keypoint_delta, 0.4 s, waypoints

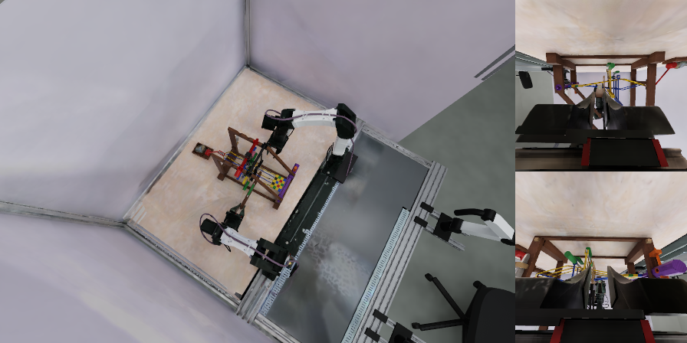R 78 1180 443, -15 95 -26, 88 1 -47, 32. L -72 1183 165, 31 72 62, -88 -3 47, 16. Camera 1298, 1 96 28, 100 -1 0

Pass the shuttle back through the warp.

R500500500496500502504500498 L503506499518499492490497507
